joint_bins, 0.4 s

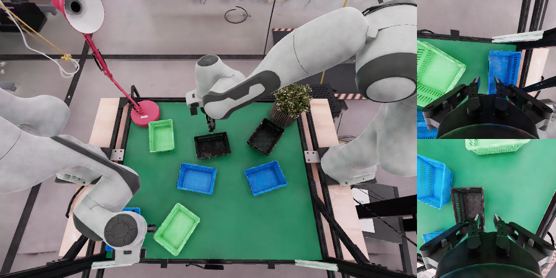R joints -22 27 -1 -115 15 135 -84, 165 16 107, -19 -3 -98, 97 15 -19, 36. L joints -15 2 -24 -154 -13 145 13, -259 283 104, 1 21 -98, -2 98 21, 36. Camera -256 13 922, 40 1 -92, 0 -100 -1

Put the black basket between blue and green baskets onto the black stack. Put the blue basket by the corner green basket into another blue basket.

128 128 128 128 128 128 129 106 128 128 128 128 127 129 128 107
